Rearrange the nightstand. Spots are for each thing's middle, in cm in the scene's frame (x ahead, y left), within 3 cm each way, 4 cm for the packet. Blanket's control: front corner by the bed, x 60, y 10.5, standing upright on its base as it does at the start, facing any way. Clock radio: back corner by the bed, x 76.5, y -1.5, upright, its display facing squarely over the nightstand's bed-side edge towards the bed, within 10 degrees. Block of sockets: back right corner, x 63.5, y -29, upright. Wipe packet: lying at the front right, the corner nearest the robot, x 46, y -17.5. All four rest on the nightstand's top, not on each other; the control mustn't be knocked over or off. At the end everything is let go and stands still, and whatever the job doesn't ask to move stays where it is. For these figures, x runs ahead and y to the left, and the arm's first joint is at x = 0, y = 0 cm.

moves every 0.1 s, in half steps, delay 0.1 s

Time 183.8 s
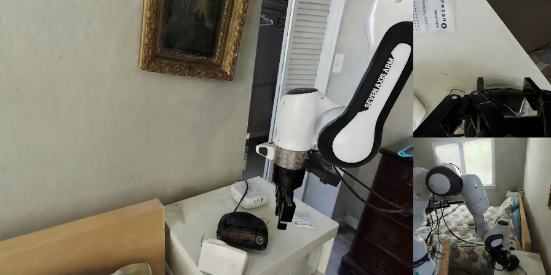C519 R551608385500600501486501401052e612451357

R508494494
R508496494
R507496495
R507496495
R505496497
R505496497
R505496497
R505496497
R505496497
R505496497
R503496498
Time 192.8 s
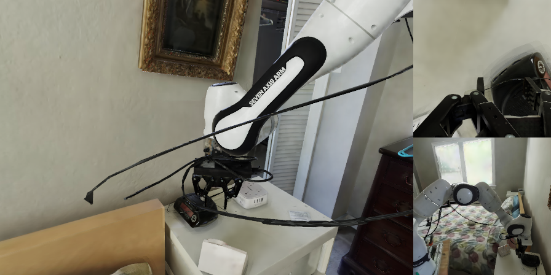C519 R509608401499600501400499505052e590473347

R567490541496552498500
R566490542496552498500
R562490537494548499500
R558492531494542499500
R552492522494536499500
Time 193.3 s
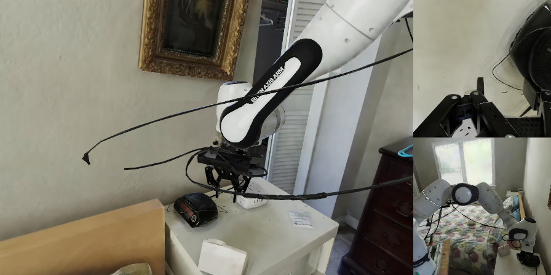C519 R517608412500600502407499537052e591473349

R539492507494524499500
R534494501494520499500
R532494497494518499500
R533494499494518499500
R534494501494516499500
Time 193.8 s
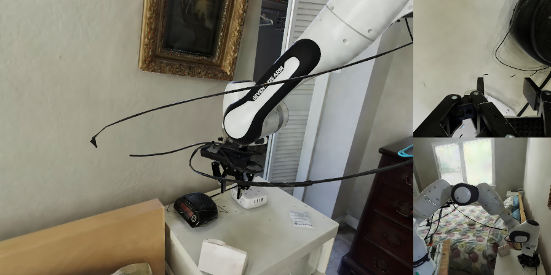C519 R521608417499600502414499551052e592473351

R534496501494516499500
R534496501494516499500
R532496500494516499500
R528496495496510498500
R525496490496506498500
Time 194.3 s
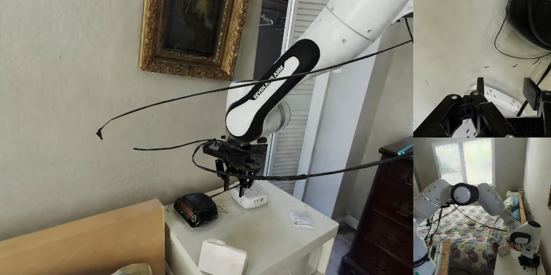C519 R524608420499600502419498559052e592473352

R523498487494504499500
R521498485494502499500
R521498485
R521498485
R521496485
R520496486
R518494487
